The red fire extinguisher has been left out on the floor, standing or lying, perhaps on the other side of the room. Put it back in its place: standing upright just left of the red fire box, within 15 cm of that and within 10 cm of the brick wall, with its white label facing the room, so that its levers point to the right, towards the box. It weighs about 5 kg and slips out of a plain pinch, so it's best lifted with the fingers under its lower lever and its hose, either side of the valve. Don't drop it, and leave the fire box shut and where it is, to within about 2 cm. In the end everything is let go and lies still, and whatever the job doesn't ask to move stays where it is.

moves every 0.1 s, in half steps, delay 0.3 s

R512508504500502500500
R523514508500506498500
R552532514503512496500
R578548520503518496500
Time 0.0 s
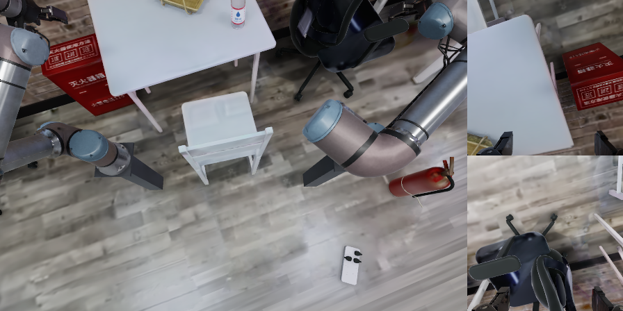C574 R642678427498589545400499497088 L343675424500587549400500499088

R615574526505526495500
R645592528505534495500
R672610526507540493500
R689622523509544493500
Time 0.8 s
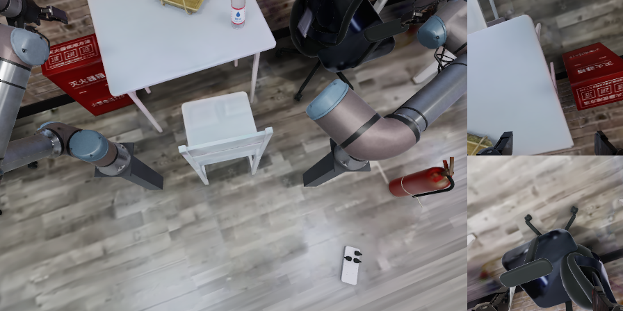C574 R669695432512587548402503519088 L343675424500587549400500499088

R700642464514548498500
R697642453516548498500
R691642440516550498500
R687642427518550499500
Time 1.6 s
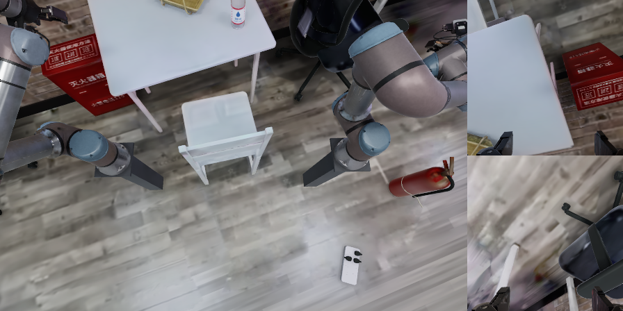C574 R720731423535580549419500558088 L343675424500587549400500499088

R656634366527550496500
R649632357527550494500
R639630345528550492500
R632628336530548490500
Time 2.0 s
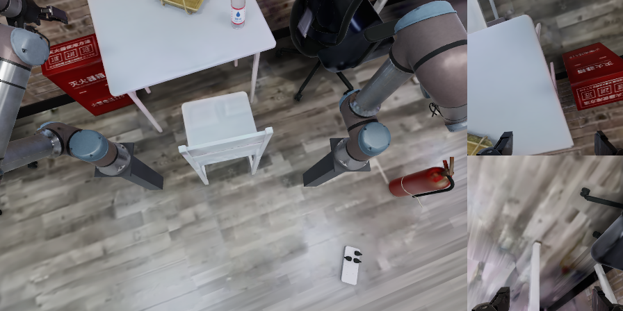C574 R738745411544575549431495572088 L343675424500587549400500499088

R622626326530548486500
R612624321531548484500
R597626313529546482495
R586626309528546478495
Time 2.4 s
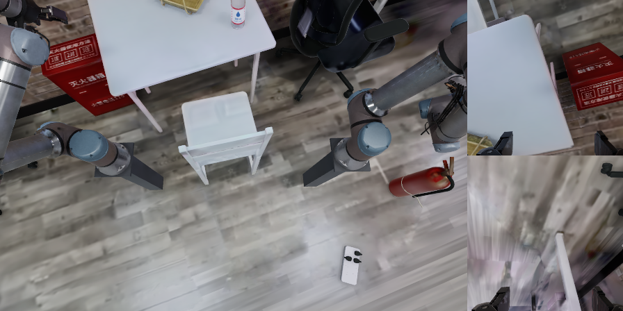C574 R755761393557568547447487584088 L343675424500587549400500499088

R570630304524544475492
R559634303523544471490
R538640304519542467491
R522648305516540464494
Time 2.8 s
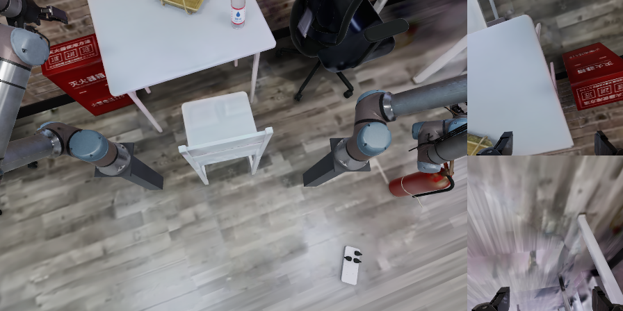C574 R768776370570557542462480591085 L343675424500587549400500499088

R498656314510540459493
R479664321507538457495
R456674337497538451500
R440682351492536448500
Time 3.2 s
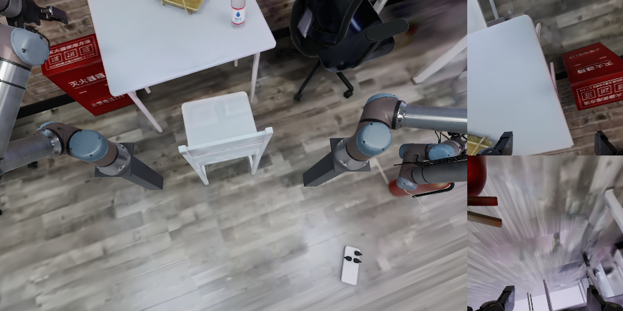C574 R773792346584544532476477594077 L343675424500587549400500499088

R426682373482534445500
R417678392476532444500
R423654419473528449500
R430630441472524455500
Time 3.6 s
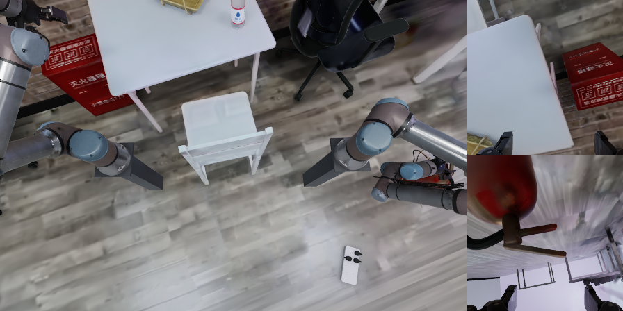C574 R769813326595525518487482598074 L343675424500587549400500499088

R447596462477518468500
R461566476483512477500
R476542486488508486500
R487524494493504493500
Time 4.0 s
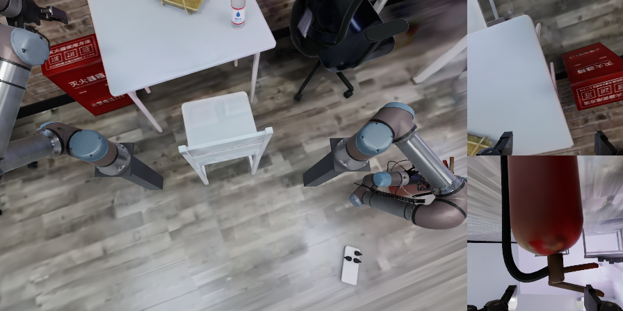C574 R761831316600506505496495600074 L343675424500587549400500499088

R492512497
R496506499
R498504500
hold
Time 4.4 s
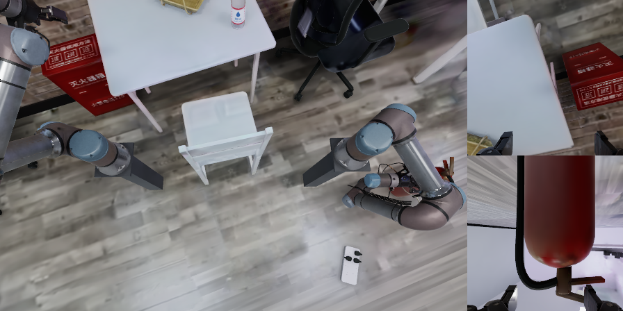C574 R758835314600501501499500600074 L343675424500587549400500499088

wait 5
R519500505
R537500508
R569500523500498500500
R594500533500496498500
R612500535
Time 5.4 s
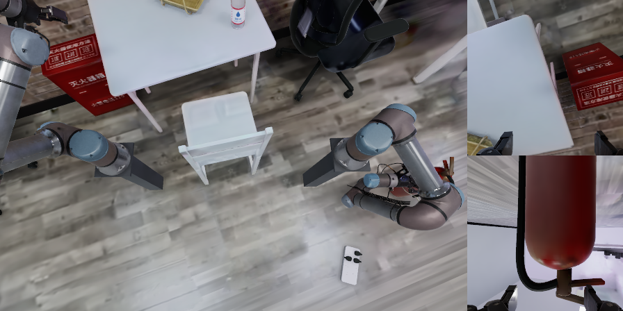C574 R758836314600501501499500600074 L343675424500587549400500499088

R622498535500494498500
R615498526
R606496518
R591496512
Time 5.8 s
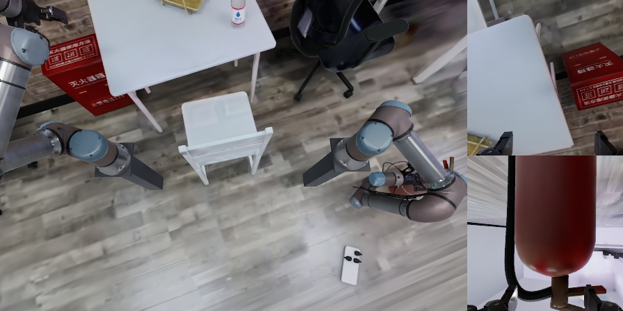C574 R769837318600500503497500600074 L343675424500587549400500499088

R578496508
R556496505
R536496501
R522498501
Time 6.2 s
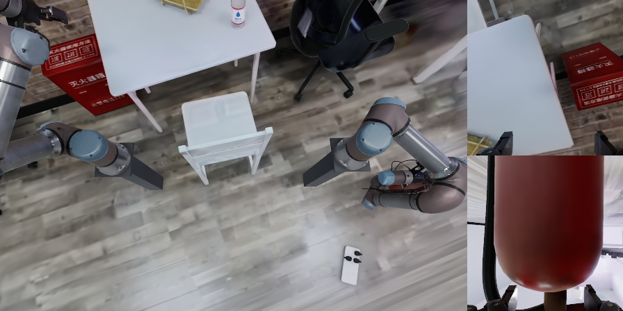C574 R781837320600500504496500600074 L343675424500587549400500499088

R512498502
R508498503
R504498503
R504498503
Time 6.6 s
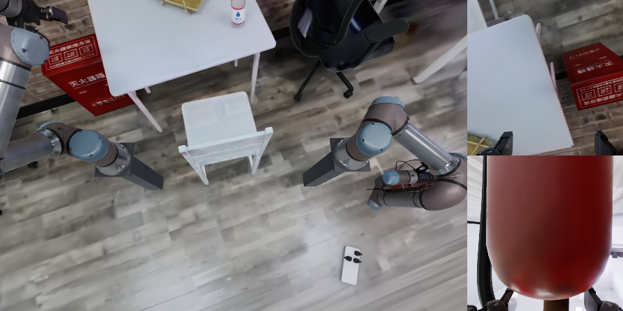C574 R785836320600499504496501600074 L343675424500587549400500499088

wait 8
R512492504502492502500
R520486503502482502500
R520484503502484500460
R516484500500486500460
R510488500500492500460
R506490499
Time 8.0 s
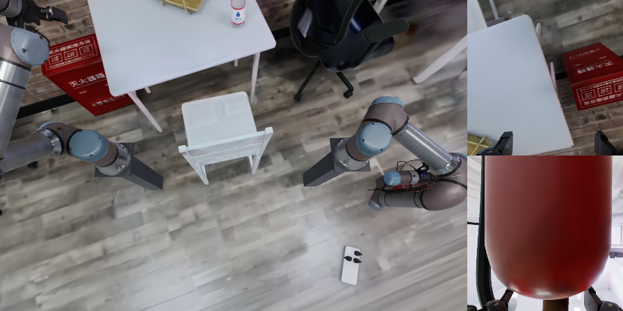C574 R787836320600500508492500600074 L343675424500587549400500499088

R504492499500498500460
R502496500500498500460
R502498502500498500460
R502498502500500500460
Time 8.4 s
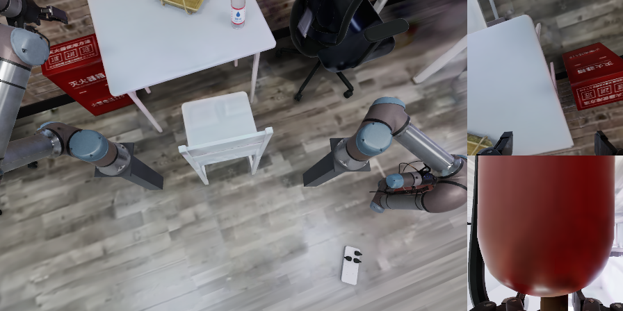C574 R788834320599500511489500599040 L343675424500587549400500499088

R502498502500500500460
hold
R502492498
R503484494498500498490
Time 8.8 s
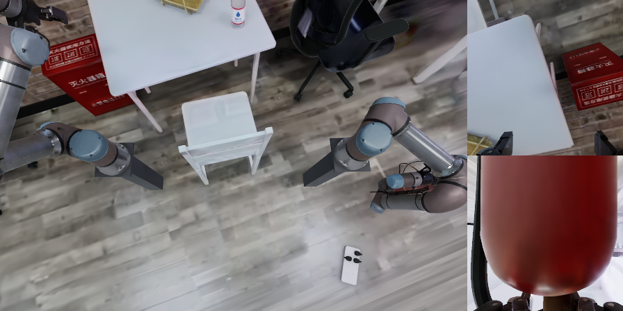C574 R788834320599500511489500599040 L343675424500587549400500499088

R502474490499502496490
R500464484497502495490
R500500500500500500490
hold
R503510507
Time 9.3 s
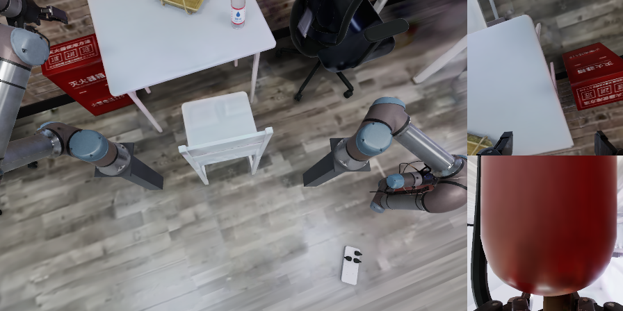C574 R788834320599501511489500599040 L343675424500587549400500499088

R504518511
R504526515
R502526512
R500526512
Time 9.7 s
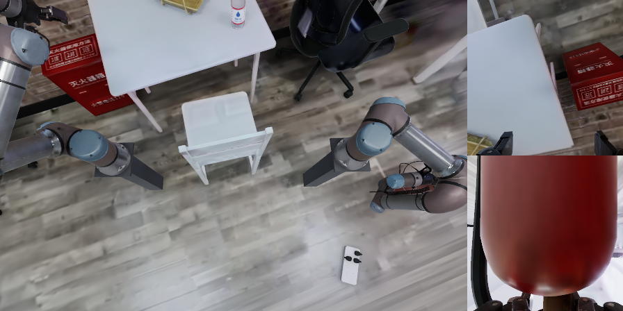C574 R788834320599501511489500599040 L343675424500587549400500499088

R498526510
R499526508
R503526509
R501526506
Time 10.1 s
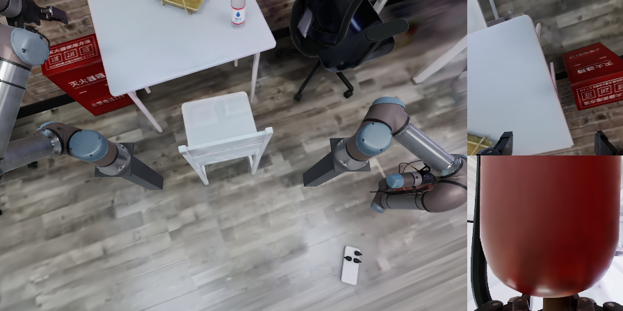C574 R788834321599499511489501599040 L343675424500587549400500499088

R499526506503500505490
R499526506503500505490
R501526506
R501526506503500505490
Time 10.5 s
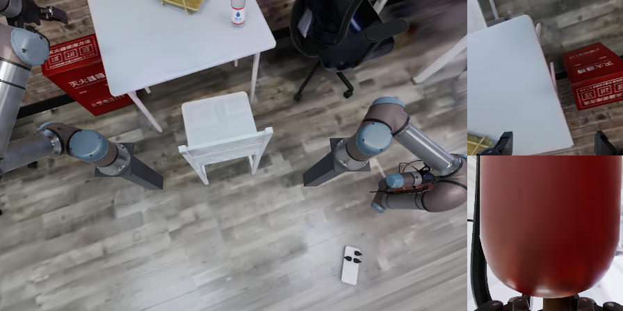C574 R788834321599499511489501599040 L343675424500587549400500499088

R499526506505500507490
R499526506505500507490
R501526506503500505490
R501526506503500505490
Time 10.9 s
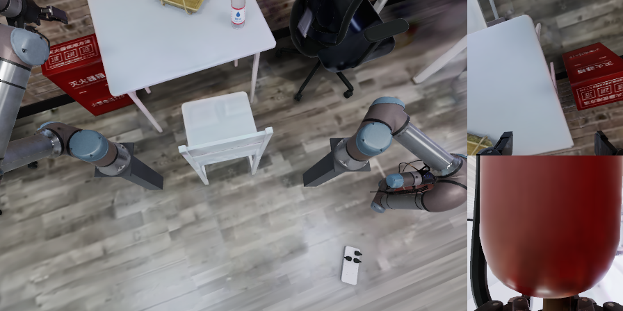C574 R788834321599499511489502599040 L343675424500587549400500499088

R497526504505500507490
R497526504505500507490
R501526504
R501526504
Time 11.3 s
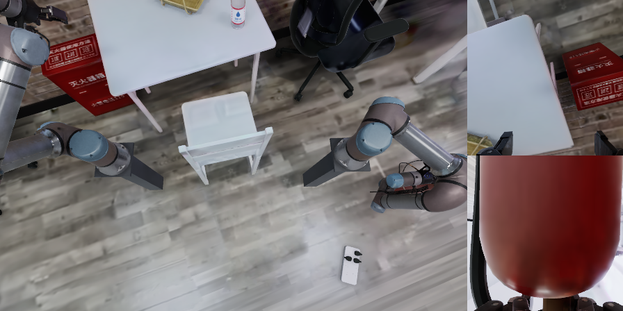C574 R788834321599499511489501599040 L343675424500587549400500499088

R499526504503500505490
R499526504503500505490
R501526504
R501526504
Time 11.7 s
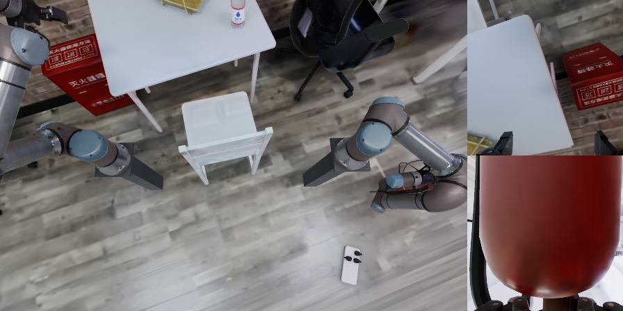C574 R788834321599499511489501599040 L343675424500587549400500499088

R499526504505500505490
R499526504505500507490
R501526504503500505490
R501526504
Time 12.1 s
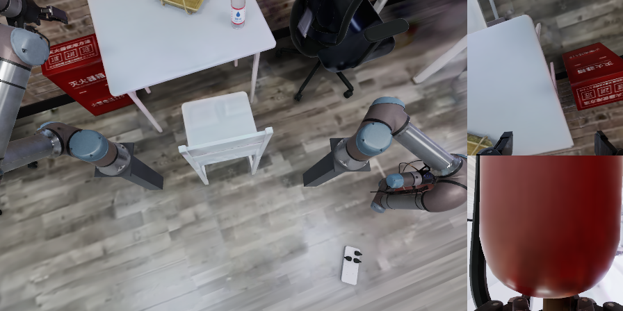C574 R788834321599499511489502599040 L343675424500587549400500499088

R499526504503502505490
R497526504503502507490
R501526504
R501526504
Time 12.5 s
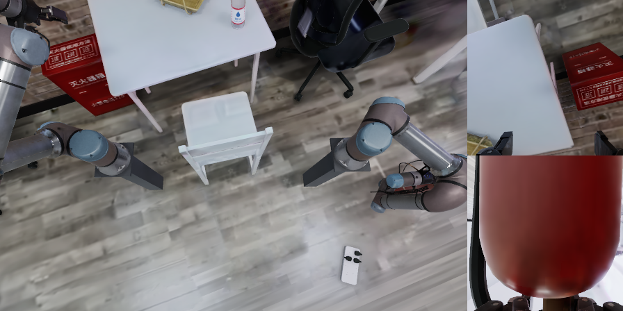C574 R788834321599499511489501599040 L343675424500587549400500499088

R499526504503500505490
R499526504505500505490
R501526504
R501526504
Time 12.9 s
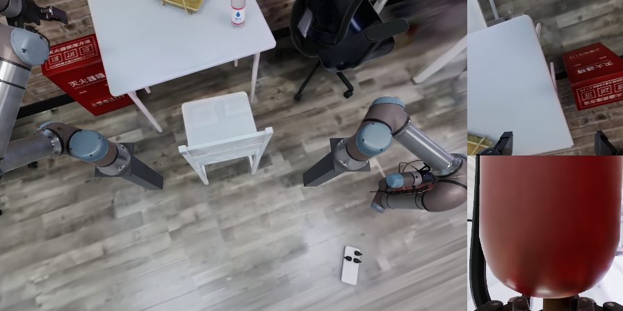C574 R788834321599499511489501599040 L343675424500587549400500499088

R497526504503500507490
R497526504503500507490
R501526504
R501526504
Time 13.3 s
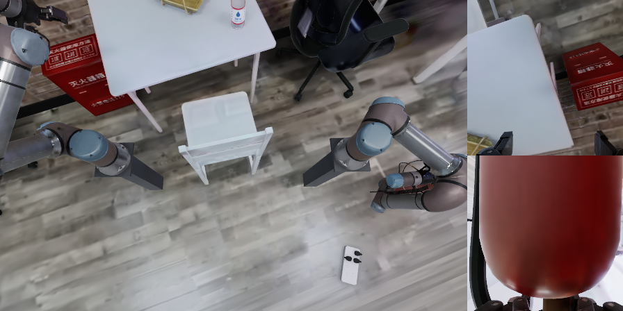C574 R788834321599499511489501599040 L343675424500587549400500499088

R499526504505500505490
R499526504505500505490
R501526504
R501526504
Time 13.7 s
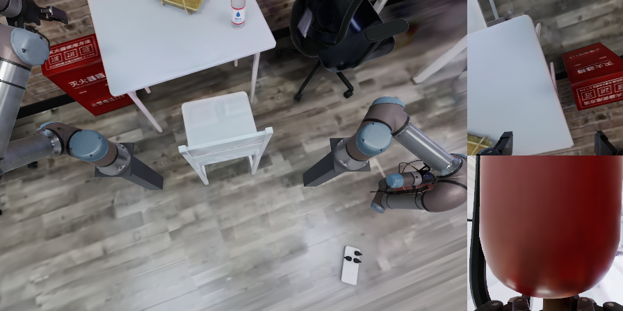C574 R788834321599499511489502599040 L343675424500587549400500499088

R499526504503500507490
R499526504503500507490
R501526504
R501526504
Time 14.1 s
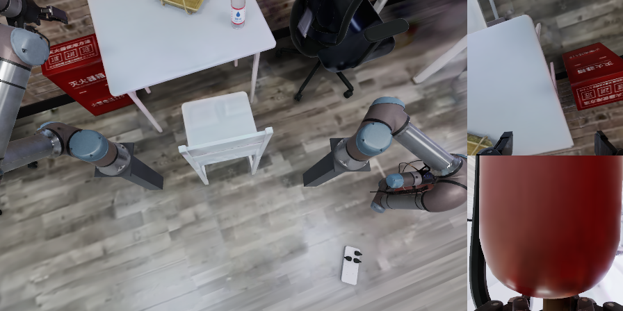C574 R788834321599499511489501599040 L343675424500587549400500499088

R499526504505502505490
R499526504505502505490
R501526504503500505490
R501526504
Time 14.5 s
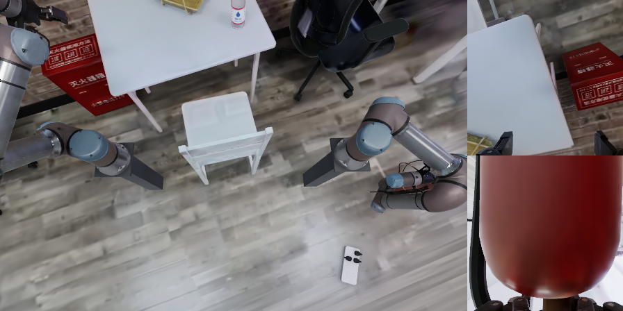C574 R788834321599499511489502599040 L343675424500587549400500499088

R499524504503500507490
R501522506505500507490
R505520507503500505490
R507518507
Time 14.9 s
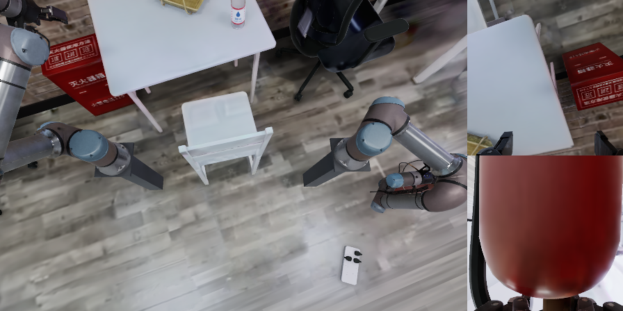C574 R788834321599499511489501599040 L343675424500587549400500499088

R505516507503500505490
R500500500500500500490
hold
hold
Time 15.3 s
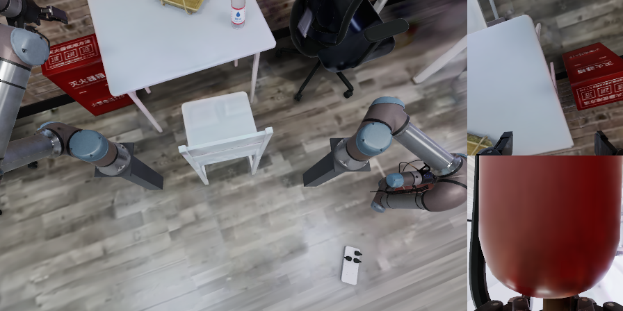C574 R788834322599499511489501599040 L343675424500587549400500499088

hold
hold
hold
hold
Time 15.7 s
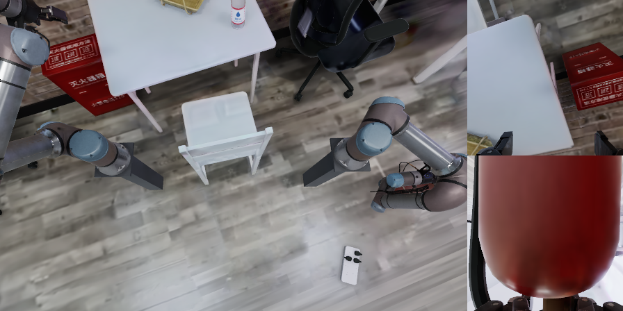C574 R789834322599499511489501599040 L343675424500587549400500499088

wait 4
R500498486504504501490
R502498474508506501490
R502488460510510500490
R503478452510512498490
R502464448509512497490
R501452443505514497490
R494436432501516496490
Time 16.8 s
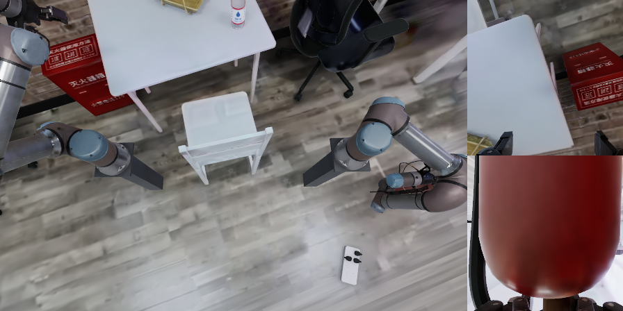C574 R788834319600499509491499600040 L343675424500587549400500499088

R500500500500500500490
R500500500
R507510519
R508516529
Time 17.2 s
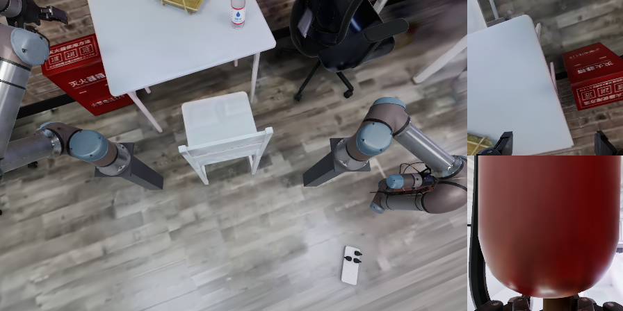C574 R788834315600500504496495600040 L343675424500587549400500499088

R509518534
R509524532
R506522525
R503522521
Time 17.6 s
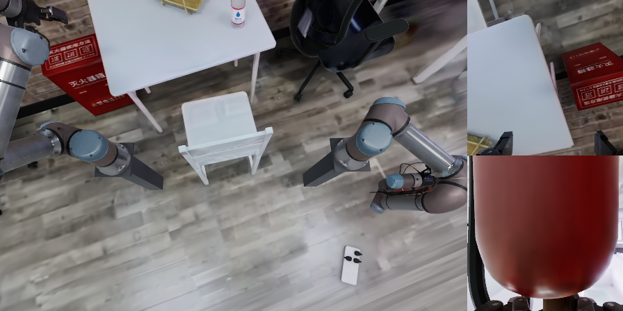C574 R788834316600498505495497600040 L343675424500587549400500499088

R500520514
R502518512
R503516509
R501514508
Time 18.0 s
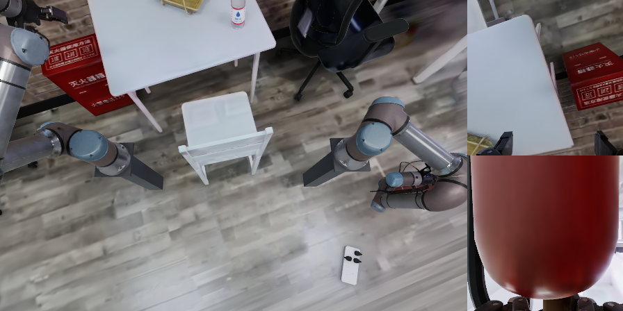C574 R788834318600498505495497600040 L343675424500587549400500499088

R499512506
R499510506
R503510505
R503510505
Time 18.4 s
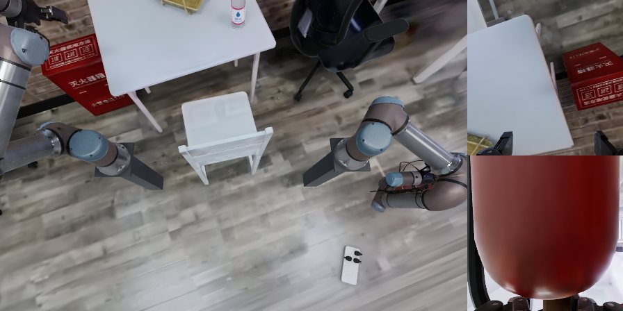C574 R788834319600498505495497600040 L343675424500587549400500499088

R501510506
R499510504
R499510504
R499510504
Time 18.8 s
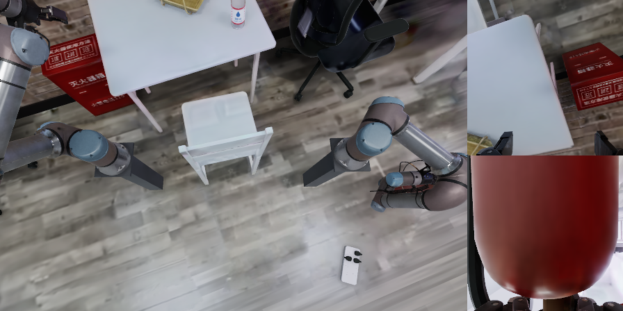C574 R789834319600498506494497600040 L343675424500587549400500499088

R499510504
R499508504
R499506504
R499506504
R499506504
R499506504
R501506504
R501506504
R501506504
R501506504
R501506504
R501506504
R501506504
R501506504
R501506504
R501506504
R503506496502500502490
R502506488502502502490
R504498476502506500490
R503492466500508498490
R502484460500510498490
R501476456500510498490
R499470453498510498490
R499462453498510498490
